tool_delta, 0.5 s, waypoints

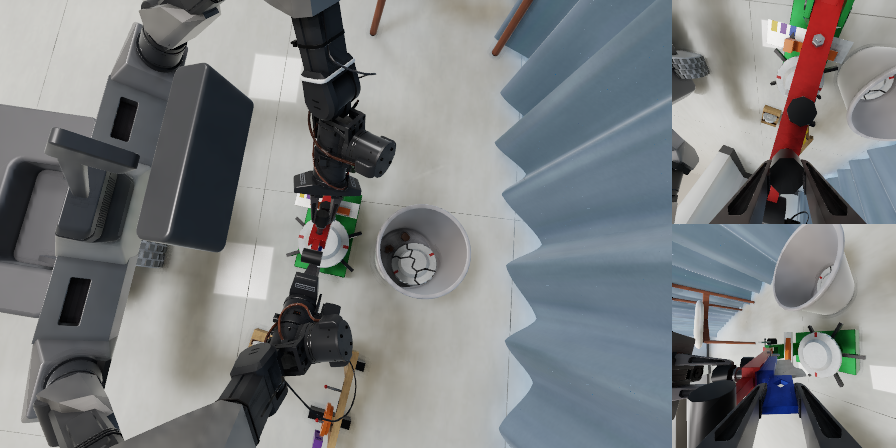R -45 681 22, 18 67 72, -16 74 -65, 28. L -26 658 122, -15 75 -65, 98 19 0, 26. Camera 1080, 0 99 16, 100 0 0

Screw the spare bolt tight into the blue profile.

R500500500500500500472 L500500506500500613474
